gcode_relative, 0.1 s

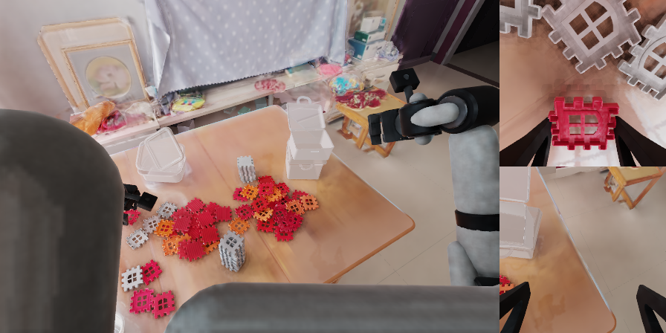R 546 -271 318, 73 -13 -68, 2 -98 21, 89. L 476 441 25, -1 1 -100, -99 14 1, 52. Base. Camera 63 61 681, 69 1 -72, 2 -100 0

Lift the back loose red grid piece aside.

T2 G91 G1 X0.6 Y-1.1 Z-1.7 A-0.2 B-0.3 C0.1 S65.9
